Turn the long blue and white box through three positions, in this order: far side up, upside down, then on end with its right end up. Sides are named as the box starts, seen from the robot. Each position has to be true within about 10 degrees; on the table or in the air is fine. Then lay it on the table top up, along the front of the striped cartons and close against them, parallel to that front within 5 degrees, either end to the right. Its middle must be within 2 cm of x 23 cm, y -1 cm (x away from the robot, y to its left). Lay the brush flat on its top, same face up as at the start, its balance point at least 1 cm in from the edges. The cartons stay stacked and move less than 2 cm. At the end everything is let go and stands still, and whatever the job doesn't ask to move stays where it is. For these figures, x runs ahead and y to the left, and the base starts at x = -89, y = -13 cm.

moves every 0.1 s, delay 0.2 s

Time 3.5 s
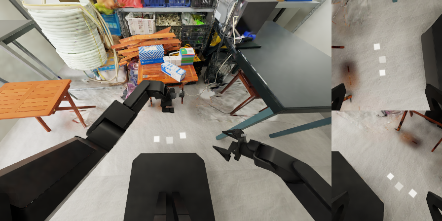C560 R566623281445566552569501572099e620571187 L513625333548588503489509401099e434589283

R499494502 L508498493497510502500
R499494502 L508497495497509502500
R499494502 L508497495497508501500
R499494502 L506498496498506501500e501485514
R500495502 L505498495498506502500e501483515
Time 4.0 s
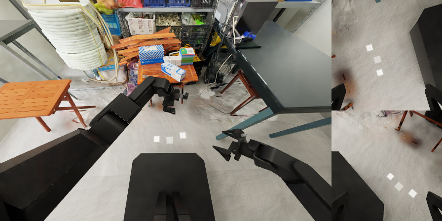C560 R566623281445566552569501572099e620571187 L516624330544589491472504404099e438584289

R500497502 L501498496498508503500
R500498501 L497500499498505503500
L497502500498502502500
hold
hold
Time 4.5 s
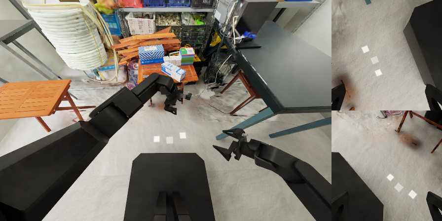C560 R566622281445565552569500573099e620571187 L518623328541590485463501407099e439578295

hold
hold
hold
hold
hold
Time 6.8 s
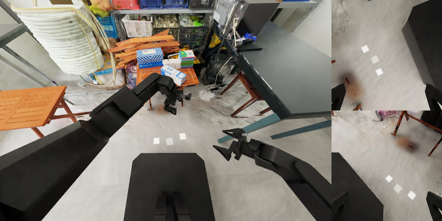C559 R566614279445565552569500572099e619563185 L518616326540590483462500408099e439570293

B519510495
B518510495
B518510494
B518511494
B518511494
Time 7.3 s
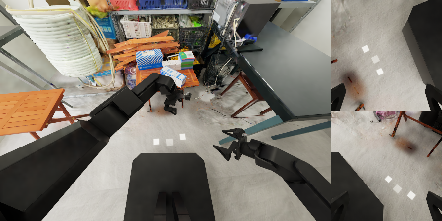C560 R567622279445565552569500572099e620571185 L519624325540590483462500408099e440578293

B518511494
B518511495
B518510495
B518510495
B518510494
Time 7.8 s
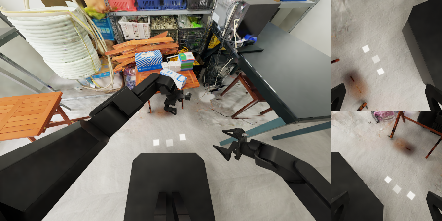C560 R565623279445565552569500572099e619572185 L517625326540590483462500408099e438579293

B518510494
B518511494
B518511494
B518511495
B518511495
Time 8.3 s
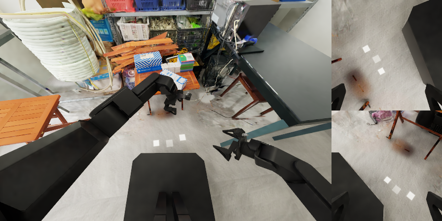C560 R567622279445565552569500572099e621571185 L519623325540590483462500408099e440578293

B518510494
B518510494
B518510494
B518510495
B518511495
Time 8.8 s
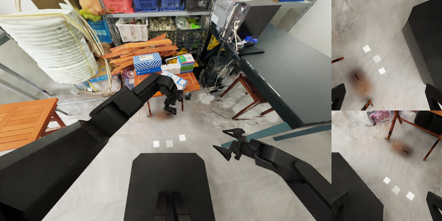C560 R566623281445565552569500573099e620572187 L518624327540590484462500407099e439579294

B518511495
B518511494
B518511494
B518510494
B518510494
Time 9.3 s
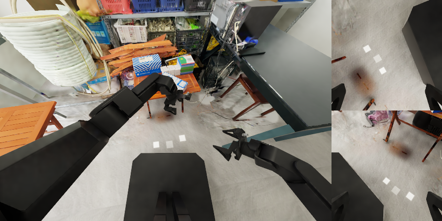C560 R566621279445565552569500573099e620570185 L519623325540590484462500408099e440577293

B518510495
B518511494
B518511495
B518511495
B518511494
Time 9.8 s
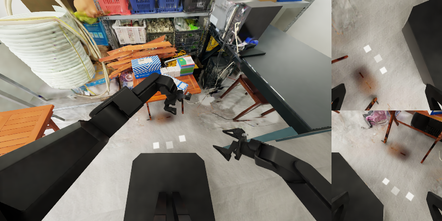C560 R567621280444565552568500573099e622570186 L519622326540590484463500407099e440577293

B518510494
B518510494
B518510494
B518511495
B518511495
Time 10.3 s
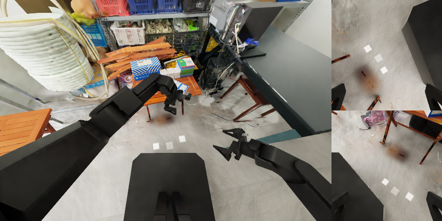C560 R568622280444565552568500573099e622571187 L519623326540590484463500407099e441578293

B518511494
B518511494
B518510494
B518510494
B518510495
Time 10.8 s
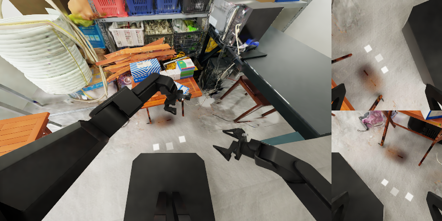C560 R569621278444565551568500573099e624570185 L521623324540590484463500407099e442577291

B518511495
B518511495
B518511494
B518511494
B518511494
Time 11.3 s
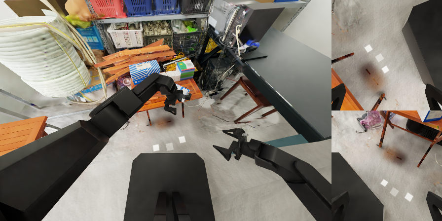C559 R568625281445565553570500572099e621574186 L520627328540590483461500408099e441581296

B518510494
B518510495
B518510495
B518511494
B518511494
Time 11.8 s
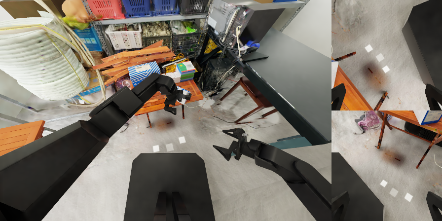C560 R567622279445565553570500572099e620571184 L520623326540590483461500408099e441578295

B518511494
B518511494
B518511495
B518510495
B518510495
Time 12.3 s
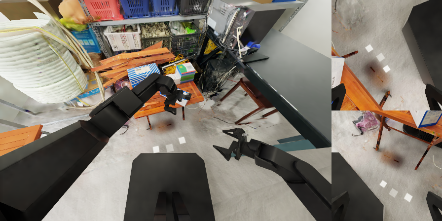C559 R563620280445565552569500572099e617569186 L515621327540590483462500408099e437576295

B518510494
B517511494
B517511494
B517511494
B518511495
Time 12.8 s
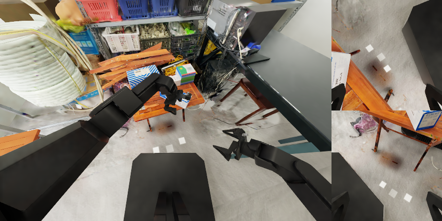C560 R567619280445565552569500573099e622568186 L519621326540590484462500407099e441575293

B518511495
B518510494
B518510494
B518510494
B518511494
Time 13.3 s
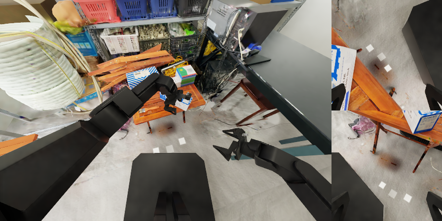C560 R569624283445565552569500573099e624573189 L521626329540590484462500407099e443580296

B518511495
B518511495
B518511495
B518511494
B518511494
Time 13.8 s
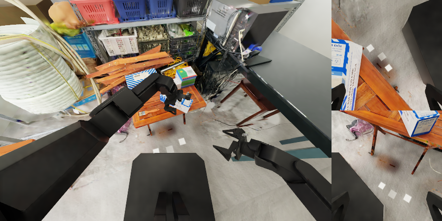C560 R568620278445565552569500573099e622569185 L520621325540590484462500407099e441576292

B518510494
B518510494
B517510495
B517511495
B517511494
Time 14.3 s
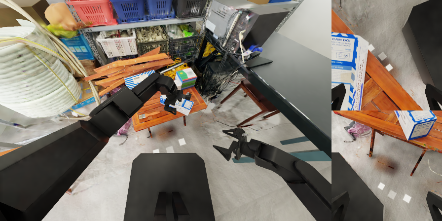C560 R565621279444565552568500573099e619570185 L517623325540590484462500407099e438577292

B518511494
B518511494
B518511494
B518511495
B518511495
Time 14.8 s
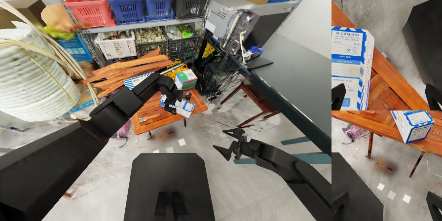C560 R566619279445565552569500573099e621568186 L518621326540590484462500407099e440575293

B518510495
B518510494
B518510494
B518511494
B517511494
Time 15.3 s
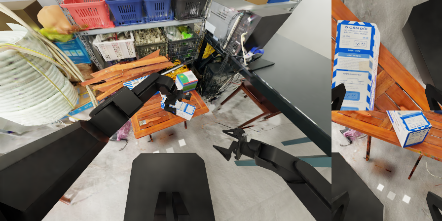C560 R566622281445565552569500572099e620570187 L519623328540590483461500408099e440578296

B517511495
B517511495
B518511495
B518511494
B518510494
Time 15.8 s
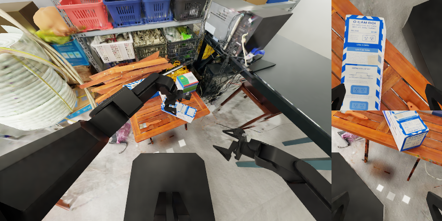C560 R566619281444565552568500573099e620568188 L517621327540590484463500407099e439575294

B518510494
B518510494
B518511495
B518511495
B518511494
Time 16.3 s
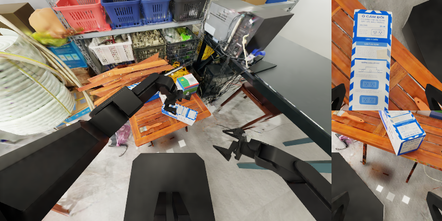C560 R570620280445565552569500572099e623568186 L522621327540590483461500408099e443576295

B517511494
B517511494
B517511494
B518511495
B518510495
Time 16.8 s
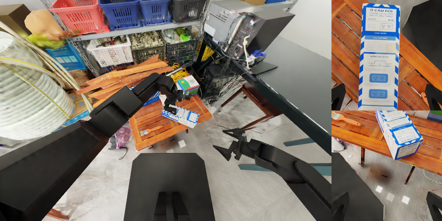C560 R566620281445565552569500573099e620569188 L518622328540590484462500407099e439576295

B518510494
B518510494
B513508496
B509506498
B505504499
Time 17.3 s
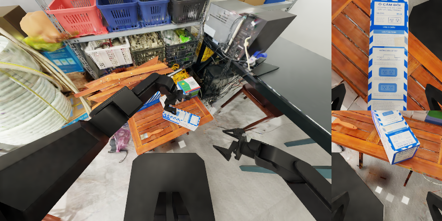C560 R567622276445565552569500572099e621571182 L519624323540590483462500408099e440578290

hold
hold
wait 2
L501505498501500502500
L501509497502500503500
L503515494503501505500
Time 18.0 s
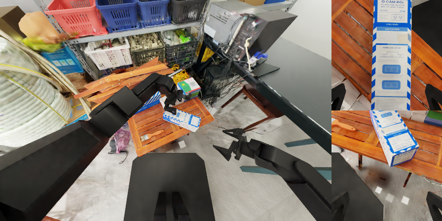C560 R567621279444565552568500573099e621569185 L519622325540590484462500407099e440577292

L506521489502502507500e506503499
L507523486502502507500e507502499
L504522489503502507500
L503521493502501505500
L503525492501501504500
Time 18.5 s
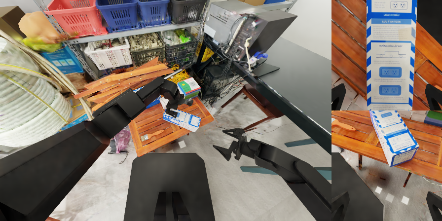C560 R567621279444565552568500573099e621569185 L519630324530595489462501408099e443577292

L502528493500501504500
L499528494499500504500
L499523495499499503500
L500519495500500503500
L500517494500501503500e505499502
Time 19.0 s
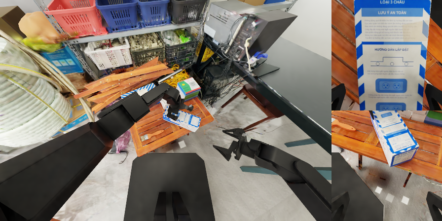C560 R567621279444565552568500573099e621569185 L520640323524597492461502408099e446579291

L500516494
L498513497500501503500
L499509500
L501507500
L500507500501500502500
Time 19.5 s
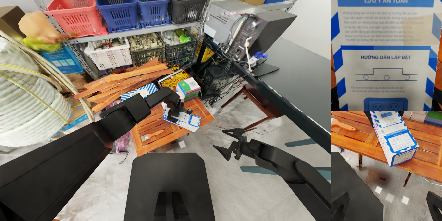C560 R567621279444565552568500573099e621569185 L520647322522597492461501408099e448579291

L499508501
L500507500
L500505499
L499502500
hold
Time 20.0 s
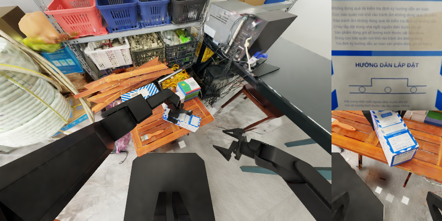C560 R567621279444565552568500573099e621569185 L520650322520598493461501408099e450579292

hold
L499501500500500502460
L500501500500500502460
L502500499500500500469
L502500500500500500476
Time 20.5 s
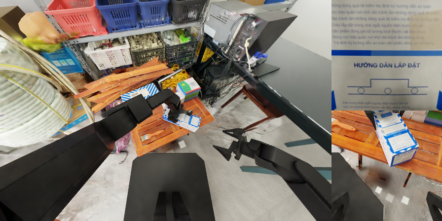C560 R567621279444565552568500573099e621569185 L520650322519598493461501408083e450579292

L502500500500500500476
L501500500500500500476
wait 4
L507486505
L512472510500499499490
L513451511499498492490
L513433511498496484490
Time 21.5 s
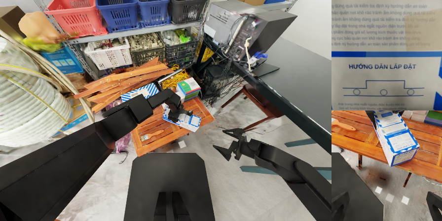C560 R567621279444565552568500573099e621569185 L520649322516598492461499408080e450579292

L511425513500497481490
L503429513502497483490
L502448519509497487490
L507462522516499488490
L513470522519500489490
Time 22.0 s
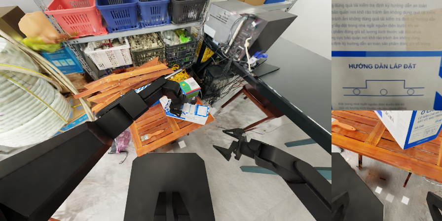C560 R567621279444565552568500573099e621569185 L524626323535593487467499406080e445578291

L517471518520501489490
L516471517520501490490
L518468515521501489490
L517464516521501489490
L515463514521502489490
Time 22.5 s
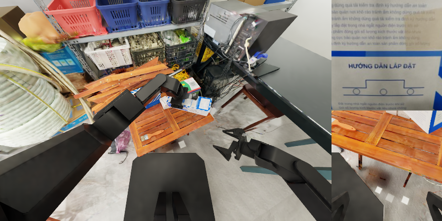C560 R567621279444565552568500573099e621569185 L528619334545588516470532410080e442580290

L513463512521502490490
L510463512521501491490
L510462510521501491490
L511460508521501491490
L511457506521502491490
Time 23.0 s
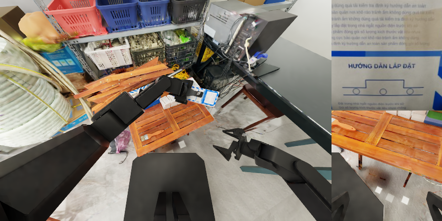C560 R567621279444565552568500573099e621569185 L535607343555571544476564427080e441580289

L510455504521502490490
L509453503522501490490
L507452501522501491490
L508452498521502491490
L507450496521502490490
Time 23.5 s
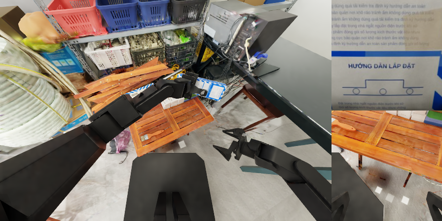C560 R567621279444565552568500573099e621569185 L539593347561545565484587454080e439580289

L506449495521501490490
L504449493521501491490
L503452491519502491490
L502454489518502491490
L500461491514501493490
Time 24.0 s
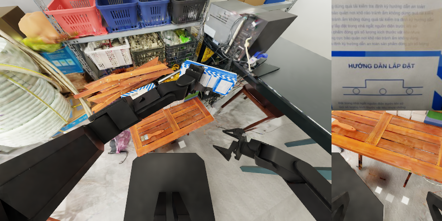C560 R567621279444565552568500573099e621569185 L543577348565515575494599485080e439580289

L499468491510501494490
L498473493508501495490
L497475494506502495490
L496470493506504492490
L496463492508505489490
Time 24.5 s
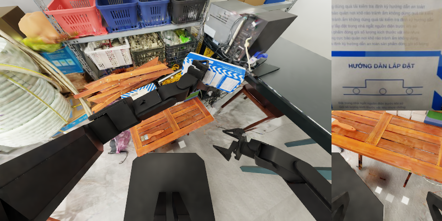C560 R567621279444565552568500573099e621569185 L544569346566500575499600501080e438580289

L494453489510506486490
L493447487511507484490
L490442484512508481490
L488440483512509480490
L484443482512509481490
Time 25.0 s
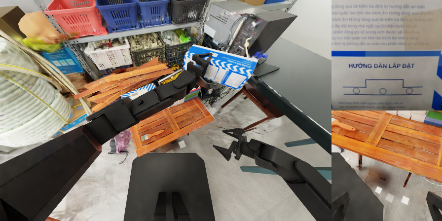C560 R567621279444565552568500573099e621569185 L545557342572481567516598510080e437580288

L482444482512508481490
L479446481512508481490
L478448479511509481490
L475449479511509481490
L472450478511508481490
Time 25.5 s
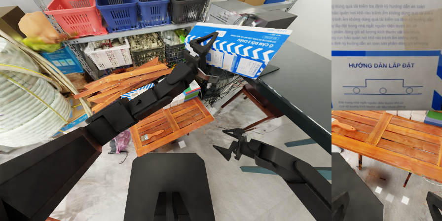C560 R567621279444565552568500573099e621569185 L541537334572450549546586522080e436581287

L470452478511508481490e500505494
L470453476511509481490
L469454476510509480490
L470453473511509480490
L468455471511510480490
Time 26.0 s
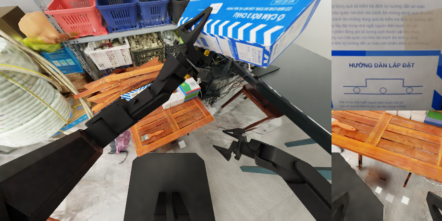C560 R567621279444565552568500573099e621569185 L530521326561426528570567525080e436583285

L466459472511510480490
L464462474511509481490
L463465475511510481490
L462467474511509481490
L463469476511508482490
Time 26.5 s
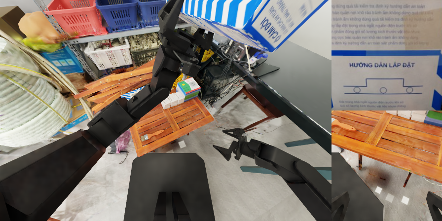C560 R567621279444565552568500573099e621569185 L517507316540409506589540520080e437583285

L474476481508506487490
L477479484507505489490
L475480484507506489490
L474479484507505489490
L478481484507505491490
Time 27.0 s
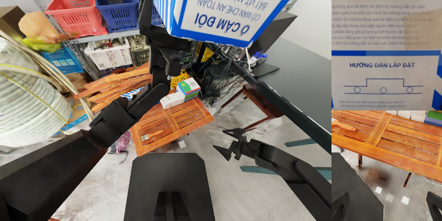C560 R567621279444565552568500573099e621569185 L505501310520402491597519513080e438584285

L481484486506504492490
L483485488505503492490e506501500
L484486489505503493490e506501500
L485488490504503493490
L486490491503502494490
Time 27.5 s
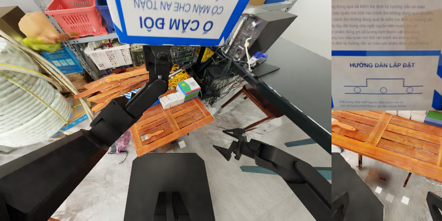C560 R567621279444565552568500573099e621569185 L499497306509402483599508508080e439584285

L486490492503503494490
L485491491503503494490
L489491492502502496490
L491492493502501497490
L492493494501501497490
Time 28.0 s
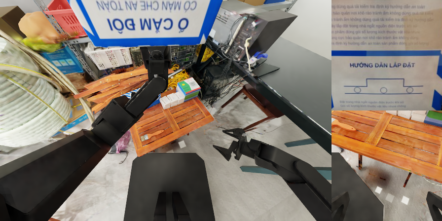C560 R567621279444565552568500573099e621569185 L496496305504402480600503505080e440584285

L493493494501501497490
L493493494501501497490
L493493494
L493493494
L493493494
L494495496
L497497498
L498498500
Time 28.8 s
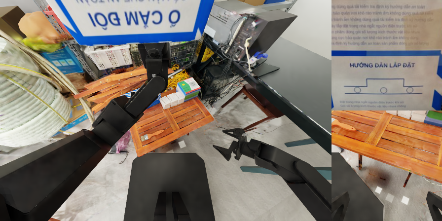C560 R567621279444565552568500573099e621569185 L494495303501402479600500505080e441584285

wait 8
L499502506496502502490
L499504513491504504490
L498509520487505507490
L497515524483506508490
L498520524482506509490
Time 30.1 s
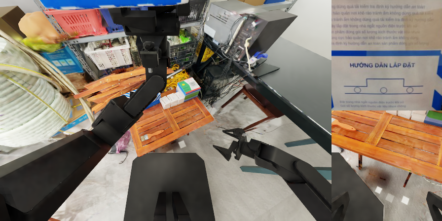C560 R567621279444565552568500573099e621569185 L493494307501401487600501499080e439584285

L500521522483507509490
L501522520484507509490
L500522520484506508490
L500525519483506508490
L500526518483507508490
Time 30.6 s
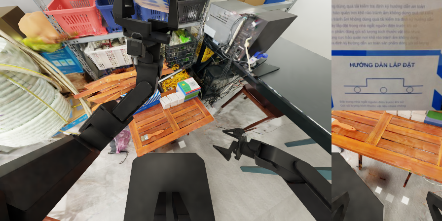C560 R567621279444565552568500573099e621569185 L493501319513402516598511485080e430585281

L500528515484507508490
L500529514484506508490
L501530513484507508490
L501531512485507508490
L500532510485507508490e481500485
